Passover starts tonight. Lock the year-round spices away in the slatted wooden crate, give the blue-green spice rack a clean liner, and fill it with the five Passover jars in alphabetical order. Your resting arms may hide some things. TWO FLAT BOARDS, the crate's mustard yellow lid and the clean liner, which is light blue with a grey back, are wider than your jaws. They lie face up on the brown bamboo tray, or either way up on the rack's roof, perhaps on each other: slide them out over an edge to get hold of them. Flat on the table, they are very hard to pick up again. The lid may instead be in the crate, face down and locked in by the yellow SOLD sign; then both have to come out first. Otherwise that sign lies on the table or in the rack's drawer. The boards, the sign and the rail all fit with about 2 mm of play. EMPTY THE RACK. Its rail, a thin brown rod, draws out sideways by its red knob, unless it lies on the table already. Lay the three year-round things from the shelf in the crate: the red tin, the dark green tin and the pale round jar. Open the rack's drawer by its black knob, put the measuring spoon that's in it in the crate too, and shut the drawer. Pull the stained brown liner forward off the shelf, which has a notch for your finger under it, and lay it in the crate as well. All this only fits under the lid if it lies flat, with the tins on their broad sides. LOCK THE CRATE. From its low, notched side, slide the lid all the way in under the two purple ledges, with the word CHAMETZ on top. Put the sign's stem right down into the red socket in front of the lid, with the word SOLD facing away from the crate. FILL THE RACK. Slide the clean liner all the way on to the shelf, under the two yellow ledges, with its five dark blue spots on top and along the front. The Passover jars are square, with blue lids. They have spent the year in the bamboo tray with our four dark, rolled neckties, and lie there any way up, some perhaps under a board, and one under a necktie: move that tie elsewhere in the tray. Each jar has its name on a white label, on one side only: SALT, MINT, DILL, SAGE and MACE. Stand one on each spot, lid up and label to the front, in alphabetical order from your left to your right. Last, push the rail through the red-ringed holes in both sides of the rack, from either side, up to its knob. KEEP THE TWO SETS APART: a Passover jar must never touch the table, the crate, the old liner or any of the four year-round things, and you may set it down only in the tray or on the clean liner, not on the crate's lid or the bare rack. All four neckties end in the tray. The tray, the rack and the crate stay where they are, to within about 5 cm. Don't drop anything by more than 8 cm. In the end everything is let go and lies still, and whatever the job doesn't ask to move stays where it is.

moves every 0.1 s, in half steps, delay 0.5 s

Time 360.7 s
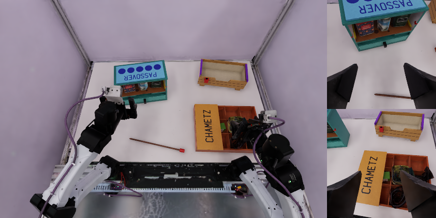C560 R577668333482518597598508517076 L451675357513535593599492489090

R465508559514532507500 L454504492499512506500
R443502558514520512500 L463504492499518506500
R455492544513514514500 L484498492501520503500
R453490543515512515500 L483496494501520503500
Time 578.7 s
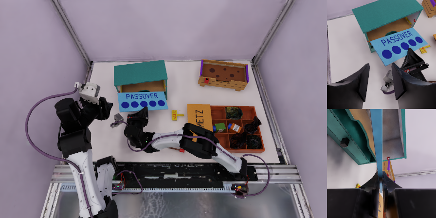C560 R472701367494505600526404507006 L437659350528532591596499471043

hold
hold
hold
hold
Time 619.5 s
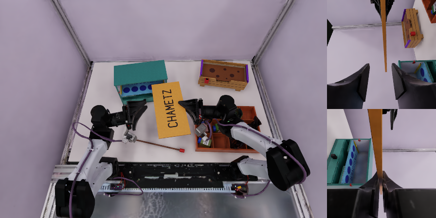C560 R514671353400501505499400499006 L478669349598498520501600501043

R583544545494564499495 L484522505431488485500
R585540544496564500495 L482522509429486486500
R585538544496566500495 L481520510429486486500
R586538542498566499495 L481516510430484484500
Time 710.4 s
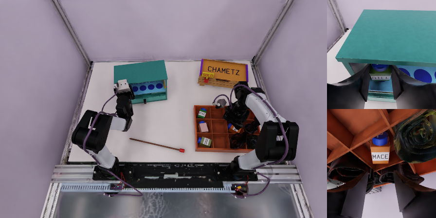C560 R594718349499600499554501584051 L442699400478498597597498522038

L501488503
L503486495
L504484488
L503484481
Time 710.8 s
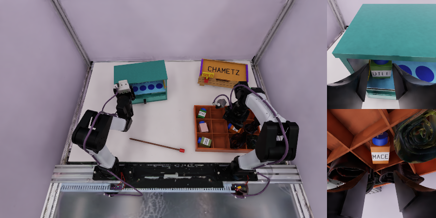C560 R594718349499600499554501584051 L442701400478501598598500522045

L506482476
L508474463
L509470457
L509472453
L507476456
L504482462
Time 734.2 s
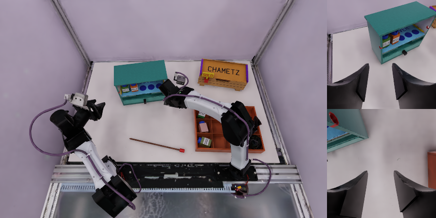C560 R513714383501580560598512483052 L423674360533509594594499467045

R578498453462502500500
R582496455459502501500
R575494455461500502500
R570492455461498502500
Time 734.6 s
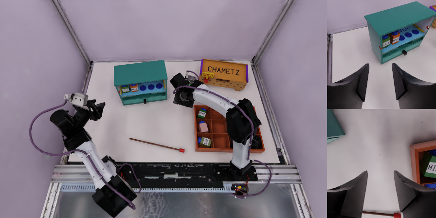C560 R525716381502590544596511475052 L423674360533509594594499467045

R552490464470496500500
R542492467473496500500
R535498467474494498500
R536500469474496498500
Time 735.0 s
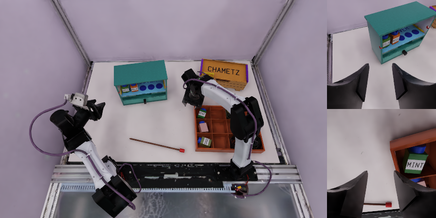C560 R537719378502596527594508468052 L423674360533509594594499467045

R537504472474498498500
R534504470477496497500
R528502472479496498500
R525502473481496497500
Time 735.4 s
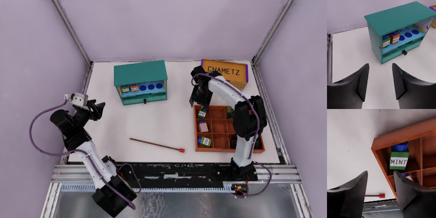C560 R544717376499599517593507465052 L423674360533509594594499467045

R526500475481496497500
R526502475481496497500
R521500477483496498500
R515500476486496497500
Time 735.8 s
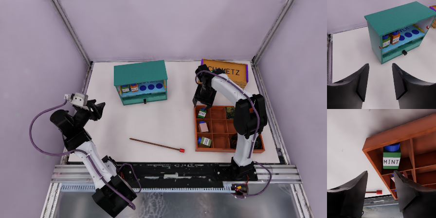C560 R548718376499599510593505463052 L423674360533509594594499467045

R509498478488494496500
R507498479488494496500
R507498479488494496500
R507498479488496496500
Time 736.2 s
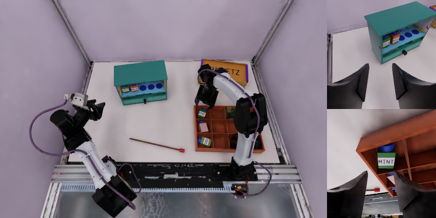C560 R550718375498600506593504462052 L423674360533509594594499467045

R506498480490496497500
R506498485493498496500
R502498492
R502500496
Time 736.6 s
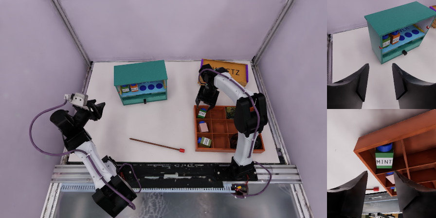C560 R551718375498600505593504463052 L423674360533509594594499467045

hold
hold
hold
R499510497
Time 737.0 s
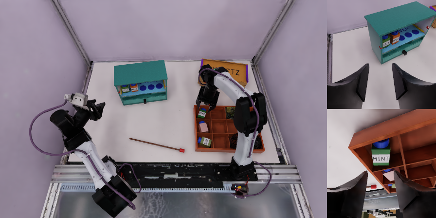C560 R552718372499600501593501464052 L423674360533509594594499467045

R498518490
R498528490502502501500
R499536488
R498534499
R495532506508502502500
R494530511508502502500
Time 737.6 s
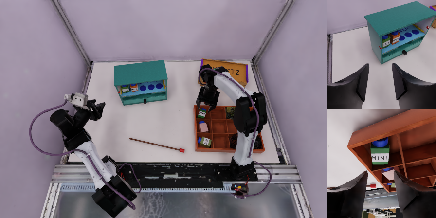C560 R552718372499600500593500464052 L423674360533509594594499467045

R494530508506502501500
R496528507506504501500
R495528504
R497530505
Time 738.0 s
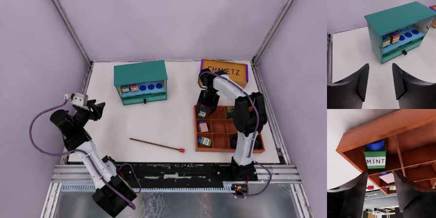C560 R553723369500600497593499464052 L423674360533509594594499467045

R497530505
R496532507
R496530503
R496524503
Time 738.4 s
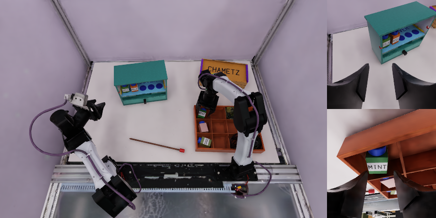C560 R552726370500600499593500464052 L423674360533509594594499467045

R497518501
R499514502
R498512499
R498512499
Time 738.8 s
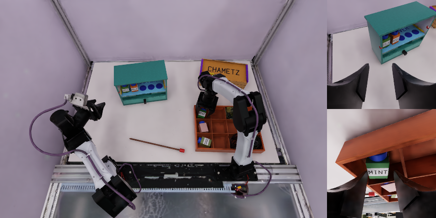C560 R552729371499600500593500464052 L423674360533509594594499467045

R499512497
R501510498
R500506500
hold
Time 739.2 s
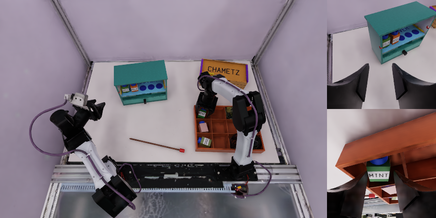C560 R552729371499600500593501464052 L423674360533509594594499467045

hold
hold
hold
R501500498500498500460
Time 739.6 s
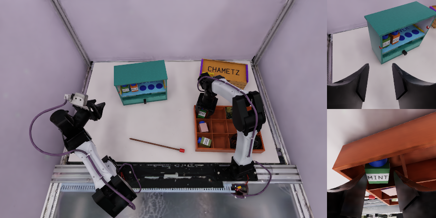C560 R552731370499600500593500463052 L423674360533509594594499467045

R501500498500498500460
R501500498500498500460
R501500498498498499463
R501500498498498499463
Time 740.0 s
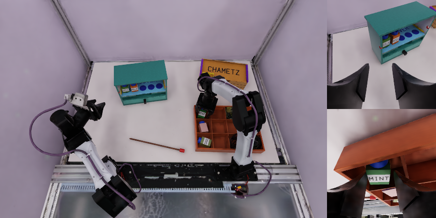C560 R552731371499600501593501462052 L423674360533509594594499467045

R501500498498498499463
hold
hold
hold
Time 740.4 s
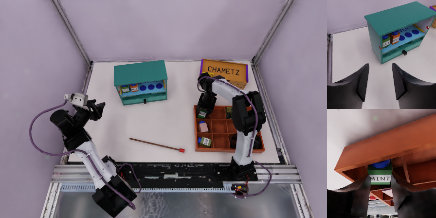C560 R552731371499600501593501462038 L423674360533509594594499467045

hold
R502474501
R502450501
R502422501
R500400500
R480398499512496499490
R461400498523494499490
R436416501539490498490
R419424508550490499490
R416432519558492501490
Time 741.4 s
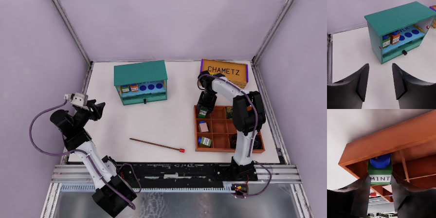C560 R552725372500600500593500462038 L423674360533509594594499467045

R416446528563496501490
R419456535564498502490
R417454543566498503490
R415448546570498505490
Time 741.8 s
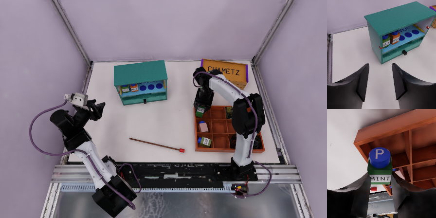C560 R544717371503600509596500471038 L423674360533509594594499467045

R413440552572498508490
R413436552572498508490
R413432552574498509490
R410426552573498511490
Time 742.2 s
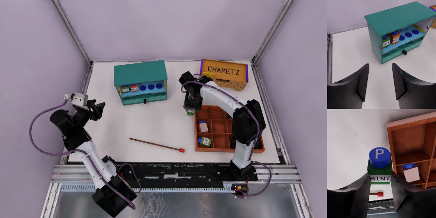C560 R531715370505595531598502480038 L423674360533509594594499467045

R411428551573498511490
R411430551573498511490
R411436551572498508490
R412442549571496505490
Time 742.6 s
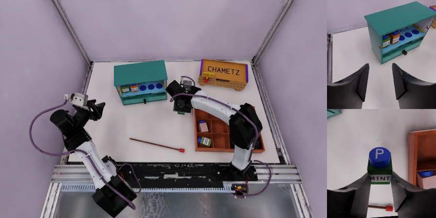C560 R517714372503584555599503490038 L423674360533509594594499467045

R410446548570496505490
R412444544570496505490
R412434544571496507490
R411428542570496509490
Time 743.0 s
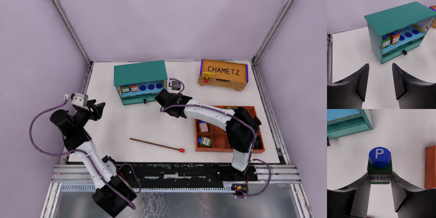C560 R504708375497565576600507498038 L423674360533509594594499467045

R413424538570496509490
R441426532554500512490
R447426529551500515490
R452422527546500515490
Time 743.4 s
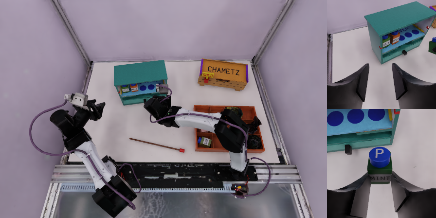C560 R490708378492543590600502508038 L423674360533509594594499467045

R450424526545498517490
R459432522536498517490
R469432525528500519490
R477428527524500524490
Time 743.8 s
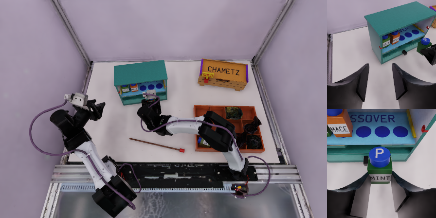C560 R478707380487522597599495514038 L423674360533509594594499467045

R482430531518502525490
R485442528515500523490
R488452528512500520490
R489456530512500520490
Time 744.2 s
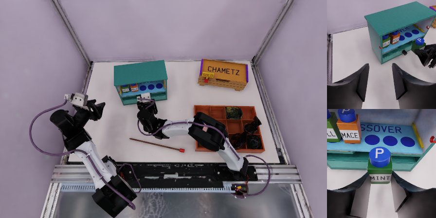C560 R474708383485510598598490516038 L423674360533509594594499467045

R489456535512500520490
R491454534512500520490
R492450528512500520490
R493446523512498520490
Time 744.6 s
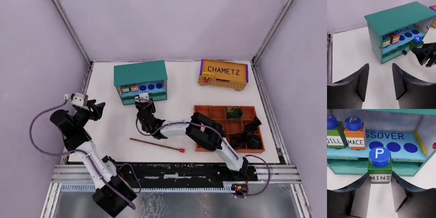C560 R472706384485506599598492516038 L423674360533509594594499467045

R490444520511498522490
R491444518510498521490
R491446518510498521490
R492450516509498518490
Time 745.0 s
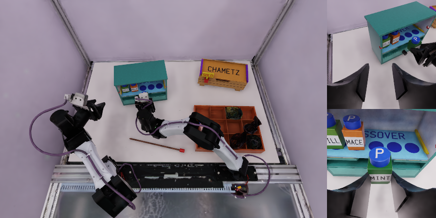C560 R472708386486505599599491514038 L423674360533509594594499467045

R494460511508498515490
R495474504504498509490
R496482500503498506490
R496488498
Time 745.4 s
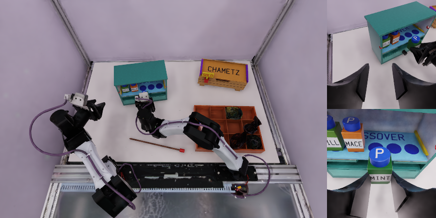C560 R471706387486504599599493514038 L423674360533509594594499467045

R499490497
R501494498
R501494498
R501496498
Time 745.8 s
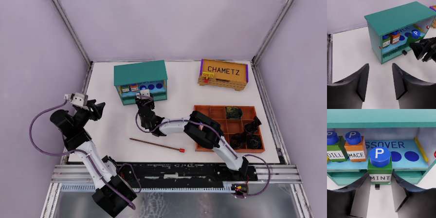C560 R471702389486500599599499514038 L423674360533509594594499467045

R501496498
R501496498
R501496498
R501496498
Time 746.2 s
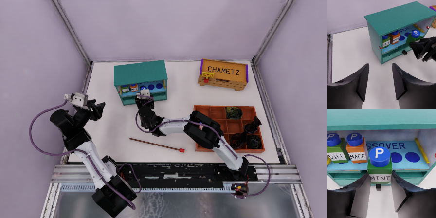C560 R470702389486499599599500514038 L423674360533509594594499467045

R501496498
R501496498
R501496498
R501496498
R501496498
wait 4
R501506498
R501506498
R498510508
R496512516
R494514529496500498490
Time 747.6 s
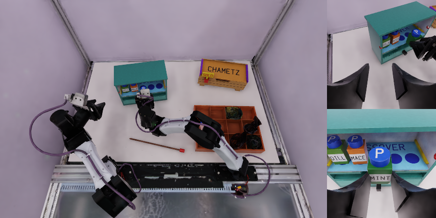C560 R470701389486499599599500514038 L423674360533509594594499467045

R491516538
R491518552
R492530559
R490548558495500493490
R489550560497500494490
R490550545497500494490
R489550539496498495490
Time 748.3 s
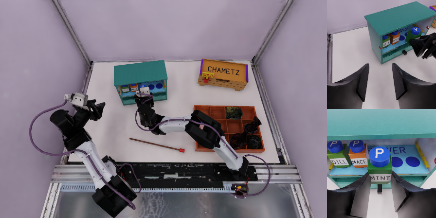C560 R470697392486498599599502515038 L423674360533509594594499467045

R487552534495498493490
R487552529495498493490
R487554529495500493490
R488554528495500493490
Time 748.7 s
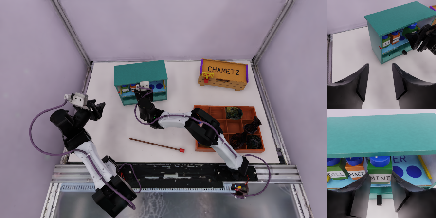C560 R469697399486497599599502514038 L423674360533509594594499467045

R488554528495500493490
R491560522495500493490
R494566520495500493490
R496568516495500493490
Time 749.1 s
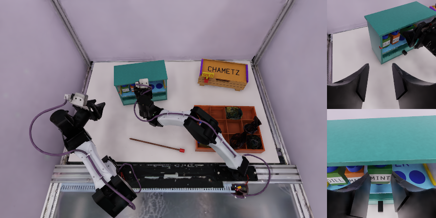C560 R468697402486497599599502514038 L423674360533509594594499467045

R495564513495500493490
R497558514494500495490
R497550514496500495490
R497550514496500495490
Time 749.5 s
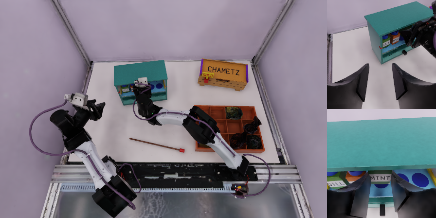C560 R467697403486497599599502514038 L423674360533509594594499467045

R497550514496500495490
R498546512496500495490
R501536507
R501514503
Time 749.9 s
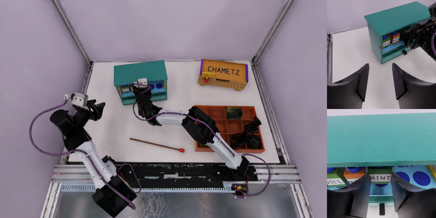C560 R466699404485498599599501515038 L423674360533509594594499467045

hold
hold
R498506499
R501508498
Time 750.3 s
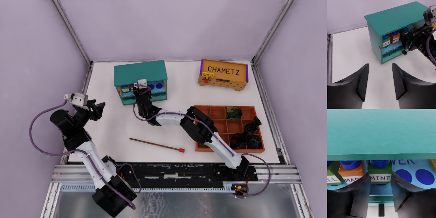C560 R466705405485500599599499515038 L423674360533509594594499467045

R501508498
R499508497
R501508498500500500514
R501508498500500500508
R501508498500500500508
R501508498
R501508498
R501508498
R501506498
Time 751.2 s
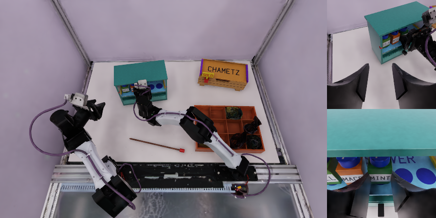C560 R466705405485500599599499515047 L423674360533509594594499467045

R501500494
R503496490
R503494481
R503492472
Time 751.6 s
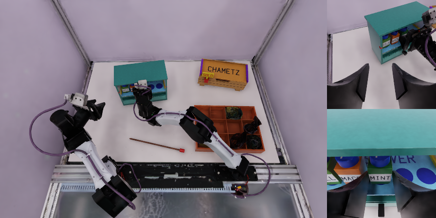C560 R466705405485499599599500515046 L423674360533509594594499467045

R501484467
R501470464
R506462440
R509458412
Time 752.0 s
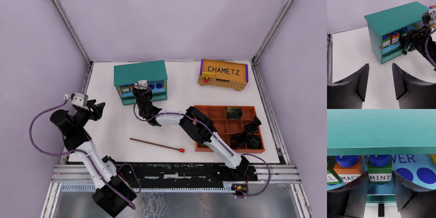C560 R466706405485500599599499515046 L423674360533509594594499467045

R508458419
R523460422490496493500
R543464430483492489500
R551462445483494489500
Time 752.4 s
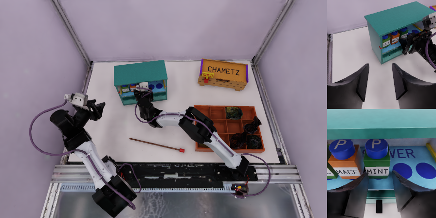C560 R468708403485500599599499515046 L423674360533509594594499467045

R561454453480490487500
R561462453476484485500
R553486458475486483500
R561496455473484479507
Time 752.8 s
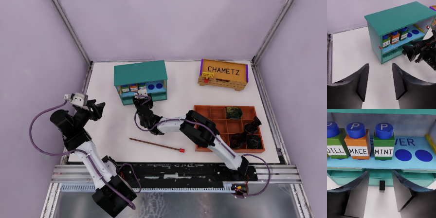C560 R469710390481505598598494519046 L423674360533509594594499467045

R565500453470482475507
R561506457473484477505
R567498454470484475500
R569496450469482477500
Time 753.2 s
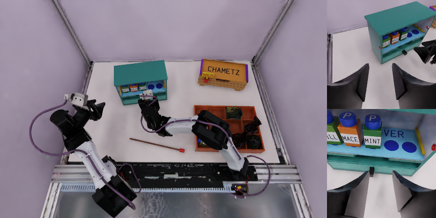C560 R478706383476516596596491525046 L423674360533509594594499467045

R562502453473484477500
R571504449470482475500
R573506446469480473500
R566508451472484476500
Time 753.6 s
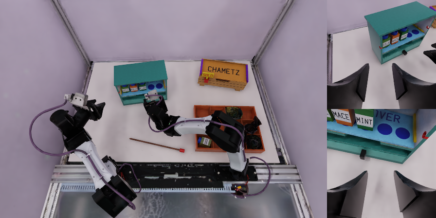C560 R485708378471530591593486534052 L423674360533509594594499467045

R575508446471482474500
R578508441468480470500
R570510448474482473500
R579508444470480471500
